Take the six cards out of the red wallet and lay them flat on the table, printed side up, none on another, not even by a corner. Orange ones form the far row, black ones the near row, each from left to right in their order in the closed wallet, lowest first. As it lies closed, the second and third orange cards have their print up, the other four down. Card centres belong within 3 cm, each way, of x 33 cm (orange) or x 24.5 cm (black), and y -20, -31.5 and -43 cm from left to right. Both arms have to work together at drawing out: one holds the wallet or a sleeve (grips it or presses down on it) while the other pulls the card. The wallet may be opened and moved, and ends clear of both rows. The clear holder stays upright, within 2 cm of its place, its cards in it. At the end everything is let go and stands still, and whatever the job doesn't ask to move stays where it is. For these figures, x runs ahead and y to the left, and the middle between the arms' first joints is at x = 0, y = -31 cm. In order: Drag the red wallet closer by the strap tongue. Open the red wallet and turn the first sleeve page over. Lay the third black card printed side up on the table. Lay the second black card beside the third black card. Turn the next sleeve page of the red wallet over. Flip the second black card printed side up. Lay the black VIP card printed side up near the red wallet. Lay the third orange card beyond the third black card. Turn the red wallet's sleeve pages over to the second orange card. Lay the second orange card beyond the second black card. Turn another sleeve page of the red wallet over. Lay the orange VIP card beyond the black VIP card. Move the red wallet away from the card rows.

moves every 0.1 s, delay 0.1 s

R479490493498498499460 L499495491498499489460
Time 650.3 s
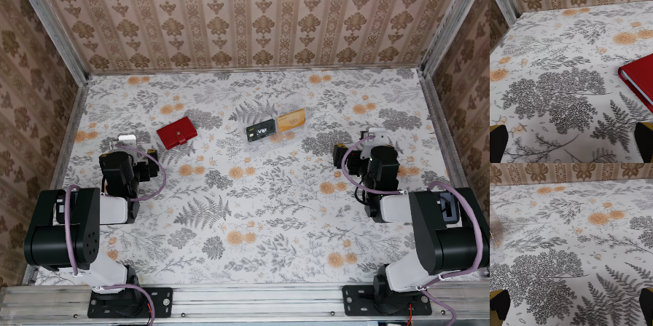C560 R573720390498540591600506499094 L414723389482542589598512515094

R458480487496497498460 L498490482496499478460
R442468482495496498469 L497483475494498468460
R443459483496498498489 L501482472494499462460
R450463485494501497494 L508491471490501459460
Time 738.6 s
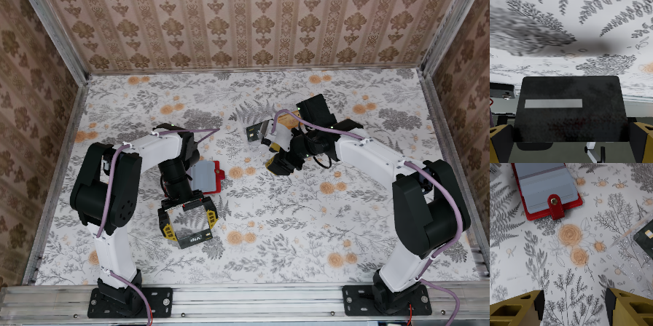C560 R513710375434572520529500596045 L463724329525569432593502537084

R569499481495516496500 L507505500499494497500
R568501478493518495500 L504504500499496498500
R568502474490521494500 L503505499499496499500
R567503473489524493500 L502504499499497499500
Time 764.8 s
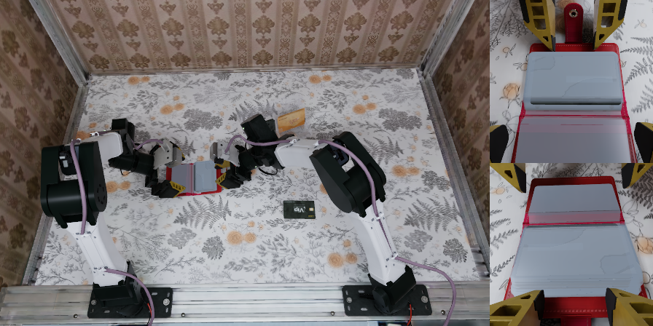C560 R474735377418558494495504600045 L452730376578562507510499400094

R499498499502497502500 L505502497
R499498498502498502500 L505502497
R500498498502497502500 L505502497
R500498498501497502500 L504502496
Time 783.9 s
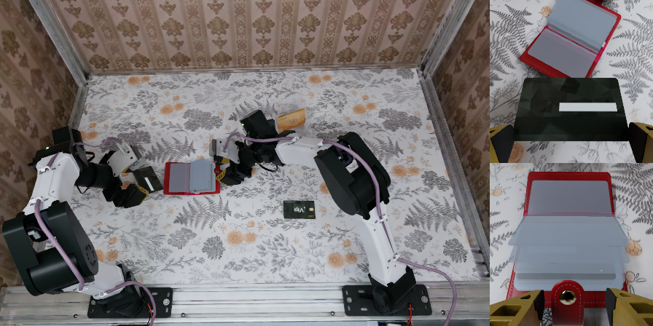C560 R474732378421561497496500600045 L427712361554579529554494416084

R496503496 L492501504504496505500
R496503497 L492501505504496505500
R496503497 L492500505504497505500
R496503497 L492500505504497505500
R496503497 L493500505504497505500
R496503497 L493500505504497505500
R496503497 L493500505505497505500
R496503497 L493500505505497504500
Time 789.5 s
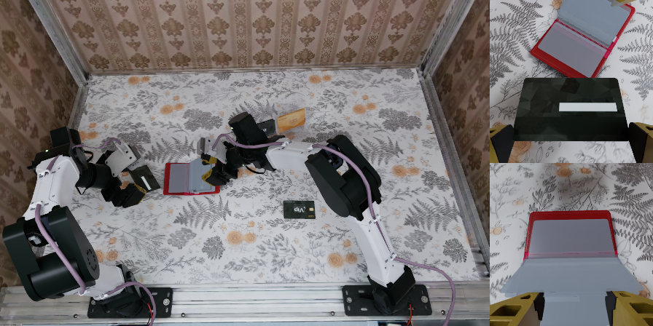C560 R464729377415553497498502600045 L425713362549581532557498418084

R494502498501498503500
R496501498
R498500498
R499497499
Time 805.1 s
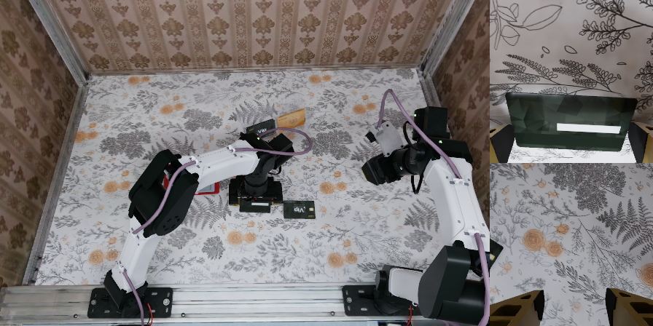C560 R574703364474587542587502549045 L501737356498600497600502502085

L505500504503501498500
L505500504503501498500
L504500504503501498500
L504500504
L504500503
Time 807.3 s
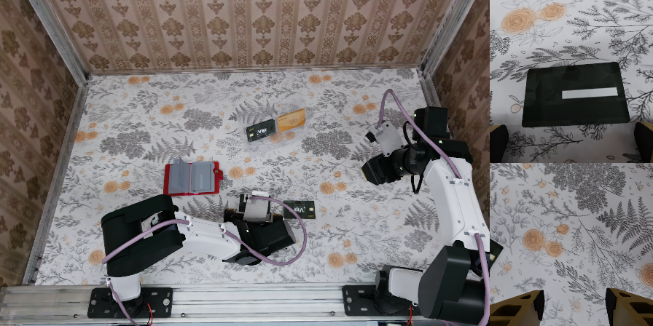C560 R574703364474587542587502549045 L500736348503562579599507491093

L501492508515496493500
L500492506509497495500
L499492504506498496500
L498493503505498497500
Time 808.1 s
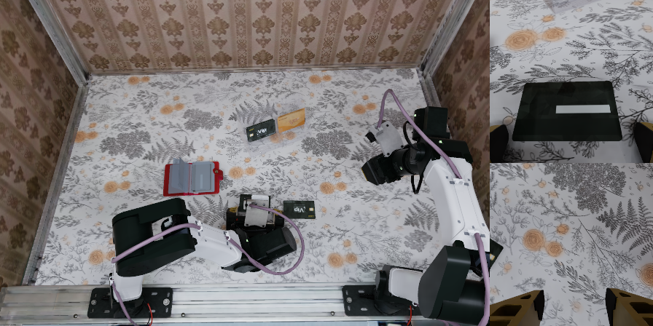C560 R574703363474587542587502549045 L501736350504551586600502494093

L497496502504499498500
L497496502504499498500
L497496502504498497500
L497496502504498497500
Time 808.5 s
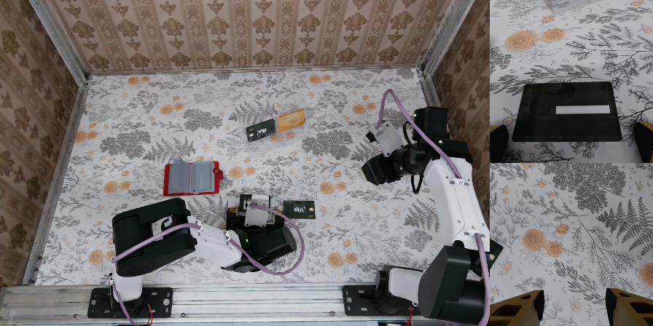C560 R574703363474587542587502549045 L502735350504550586600503493093

L497496502504498497500
L497496502504498497500
L495497503504498496500
L493498503504498494500
L494499503503499494500
L496499504503499494500
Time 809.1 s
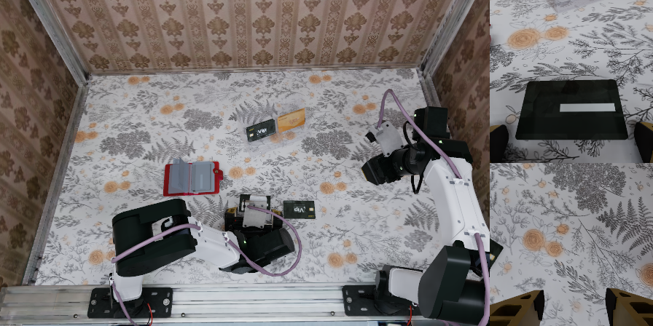C560 R574703363474587542587502549045 L500736350505550587600502494093

L499498505503499495500
L500498504502499496500
L500498504502499497500
L499499503501499498500
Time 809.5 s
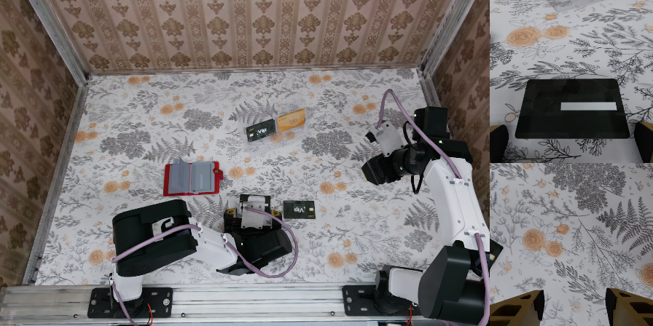C560 R574703363474587542587502549045 L500737350507549587600499493093

L498499503
L498498503
L498498503501499498500
L498498503
L498498503
L498498503
L498498503
L498498503
L498498503
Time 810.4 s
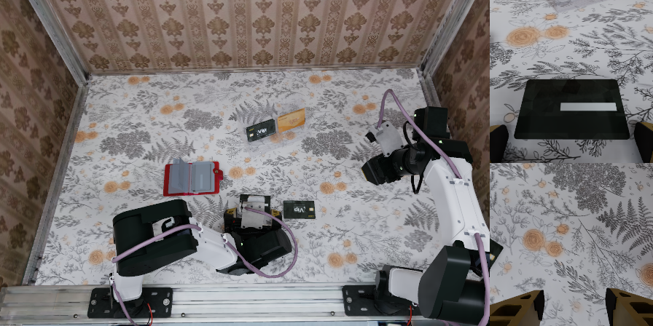C560 R574703363474587542587502549045 L500737350507548587600498493093

L499498502
hold
hold
hold
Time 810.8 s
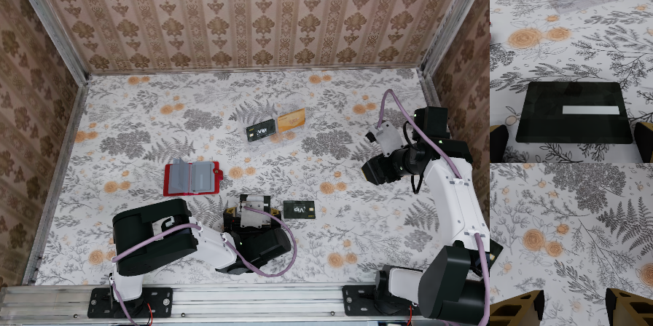C560 R574703363474587542587502549045 L500737351507548588600498494093

L500500500
L501501500
hold
L501502500
L501503500
L501503500
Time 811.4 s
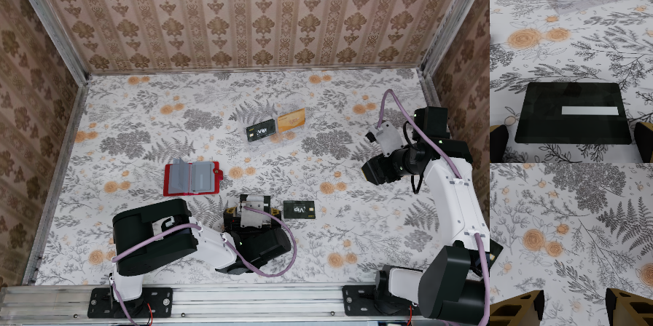C560 R574703363474587542587502549045 L500737351507548588600497494093

L501503500
L500503500
L500503500
L500503500
L500503500
L500503499
L500503499
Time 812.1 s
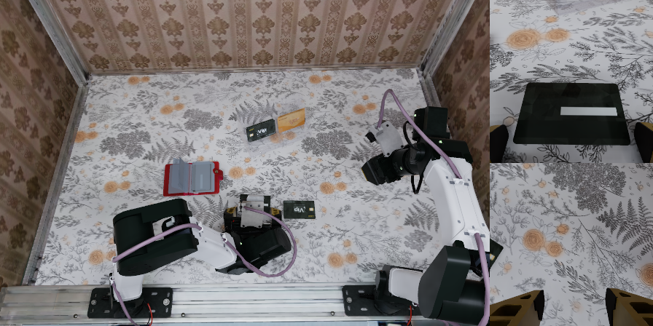C560 R574703363474587542587502549045 L500737351507547588600497494093

L500503499
L500503499
L500503499
L500503499
L500503499
L500503499
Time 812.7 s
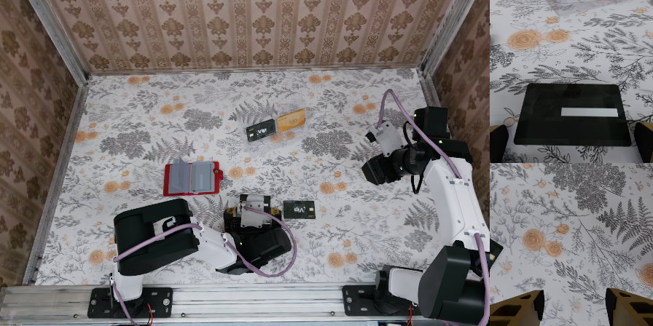C560 R574703363474587542587502549045 L500737351507547588600497494093

L501502499
L501503499
L501503499499500501495
L501503499499500501495
L501502498499500501495
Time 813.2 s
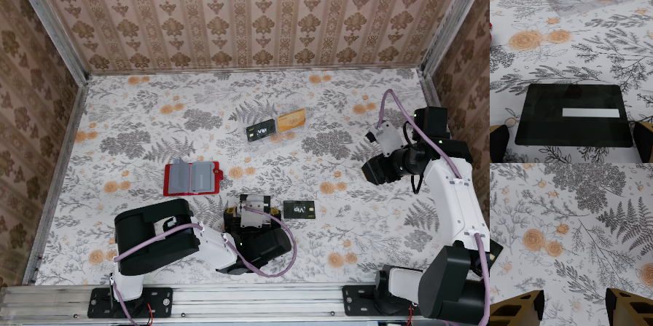C560 R574703363474587542587502549045 L500737351506546589600497495091

L502502498498501500495
L503502498498501500495
L503502498498501500495
L503502498498501500495
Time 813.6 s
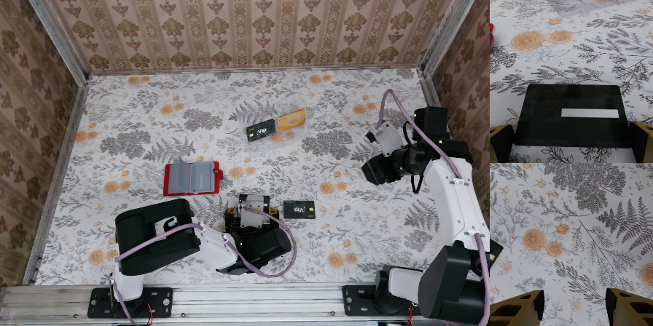C560 R574703363474587542587502549045 L500737351505546589600498495084

L503502498498501500495
L503502498
L503502498
L502502498
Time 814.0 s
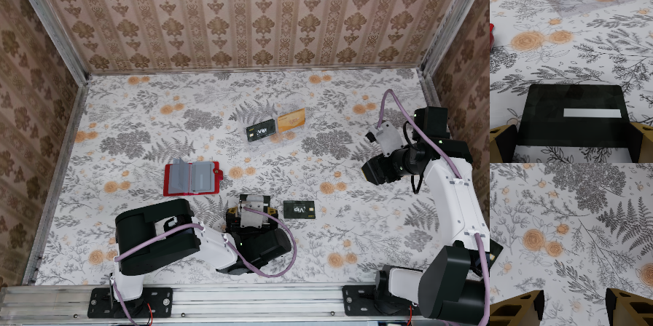C560 R574703363474587542587502549045 L500737351505546589600498495079

L502502499
L501502499
L502502499
L502502498
L501502498
L501502499
L501502499
L501502499
L501502498
L501502498
L501502499
L501502499
L501502499
L501502498
L501498499499501500515
L501495499499501500515
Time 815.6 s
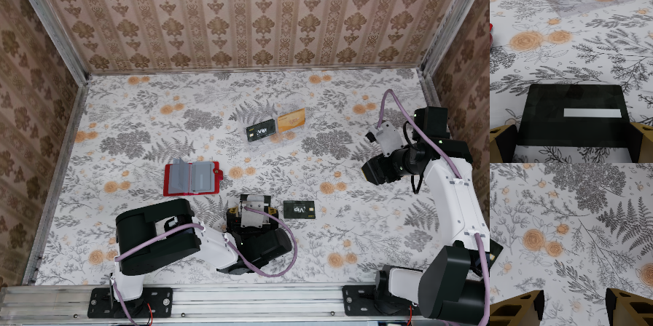C560 R574703363474587542587502549045 L500737351505546589600498495082

L501494499499501501509
L502494498499501502500
L503494498499500503500
L503494498499500503500
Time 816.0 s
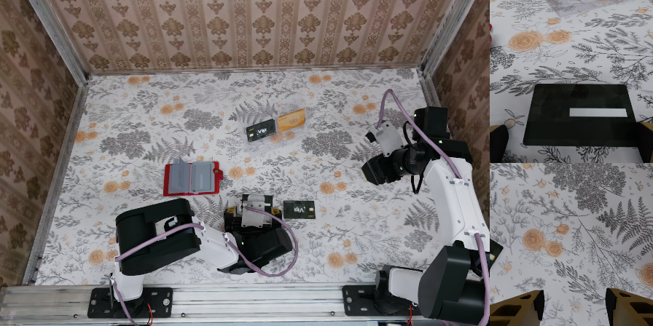C560 R574703363474587542587502549045 L500737351505547588600499495093

L503496498
L502498497
L502500498
L502501498
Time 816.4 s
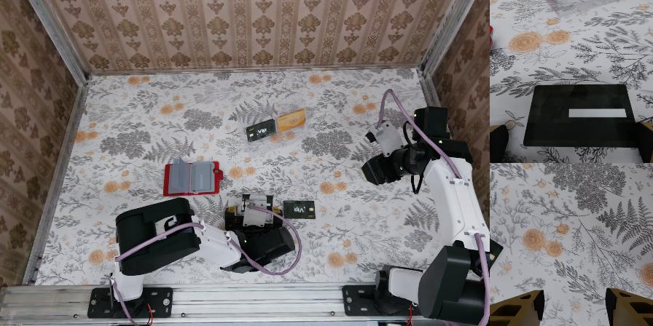C560 R574703363474587542587502549045 L500736351503548588600502495093

L502502498
L501503498
L501503498
L501503498
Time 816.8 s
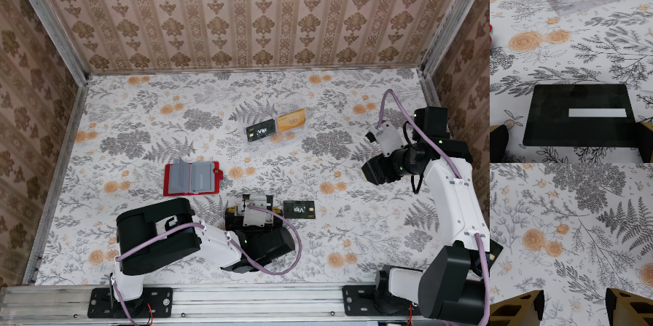C560 R574703363474587542587502549045 L501737351503548588600501496093

L501503497
L501503497
L501503497
L501503497
L500503497
L500503497
L500503497
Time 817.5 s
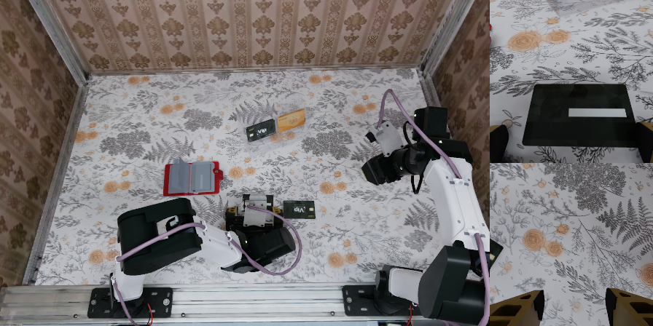C560 R574703363474587542587502549045 L501737351503547588600500496093

L500502497
L500502497
L500502497
L500503497
L500503497
L500502498
L500502498
L500503498
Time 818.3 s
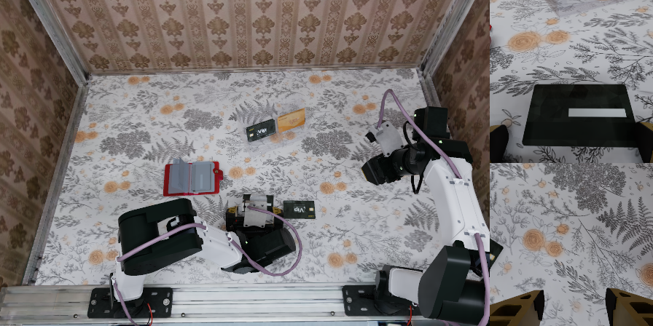C560 R574703363474587542587502549045 L501737351503547588600500496093

L500498498
L500494498
L501494498499501500500
L503493498
L505494497
L506494497
L505496498
L503498500
L502499501
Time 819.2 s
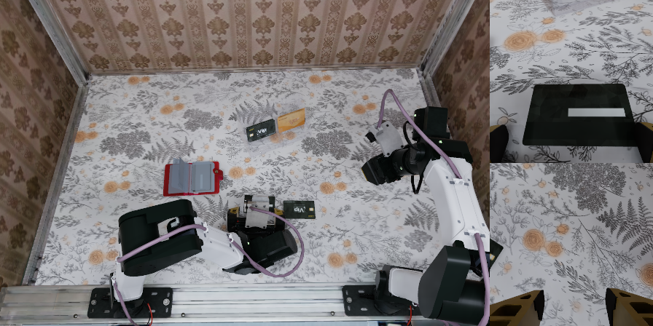C560 R574703363474587542587502549045 L502736350504547588600501495093

L503501500
L502502500
L501504500
L501504500
L500503500
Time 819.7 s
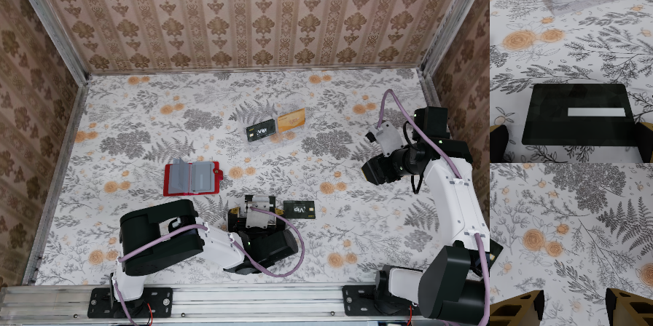C560 R574703363474587542587502549045 L502737351504547588600500495093

L500503500
L499503499
L499503499
L499503499
L499503499
L499503499
L499503499
L499503499
L499503500
L499503499
L499503499
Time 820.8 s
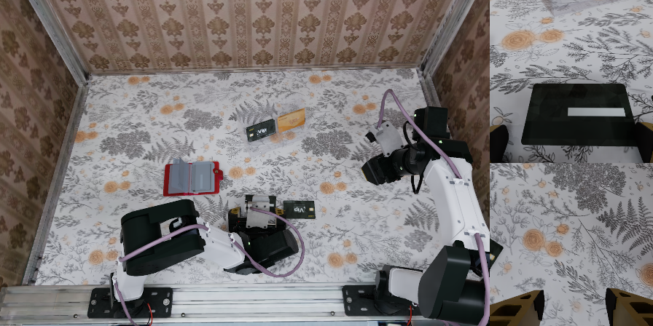C560 R574703363474587542587502549045 L503737351504547588600499496093

L499503499
L499503499
L496503499
L493502499
L490502499
L486501499
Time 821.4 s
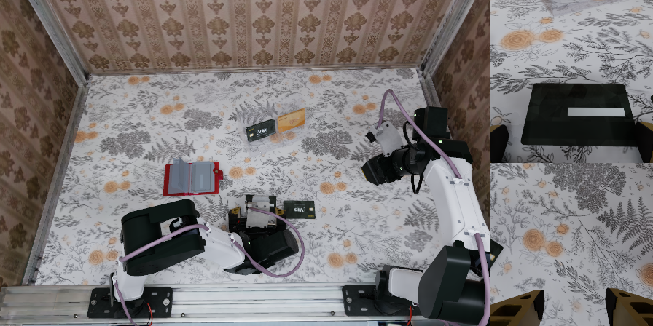C560 R574703363474587542587502549045 L503737351505546588600498496093

L486497499
L485493499
L488488500
L490484500
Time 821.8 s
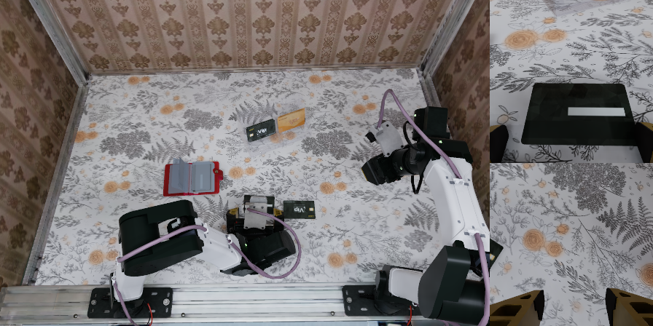C560 R574703363474587542587502549045 L501737350505546589600498495093

L492484501
L493485502
L494485503
L495485503
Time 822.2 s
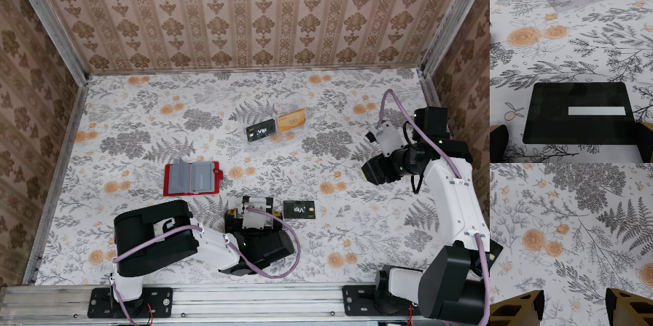C560 R574703363474587542587502549045 L501737349505548587600500494093

L495485503
L495485503
L495485503
L495485503
L496486504502499498500
L499487504503499497500
